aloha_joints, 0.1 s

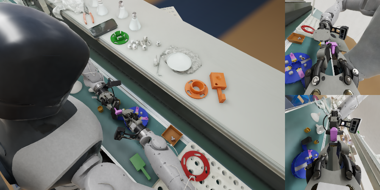R joints -16 -28 -22 -115 -96 17 -28, 279 -8 262, 12 99 -4, 50 -3 87, 21. L joints 160 63 -107 -103 23 -37 68, 253 34 279, -20 -98 0, -84 17 51, 10. Camera 64 -334 1065, 38 35 -85, 68 -74 0
[2.798, 1.092, -1.871, -1.796, 0.401, -0.652, 1.191, 0.08, -0.282, -0.484, -0.386, -2.016, -1.667, 0.292, -0.486, 0.17]

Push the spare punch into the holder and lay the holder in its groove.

[2.795, 1.090, -1.869, -1.792, 0.395, -0.650, 1.187, 0.00, -0.283, -0.476, -0.392, -2.052, -1.673, 0.293, -0.481, 0.00]
